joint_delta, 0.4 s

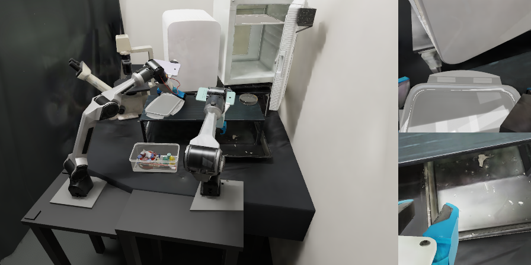R joints -7 37 -42 1 64 136, 200 -292 148, 57 -10 -82, -17 -99 0, 41. L joints -44 126 -132 23 66 105, 495 -66 158, 68 -20 -70, -27 -96 1, 111. Camera -714 -240 786, 81 2 -58, 3 -100 1

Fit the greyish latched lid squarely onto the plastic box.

R500500500500500500501 L500504488496515508491
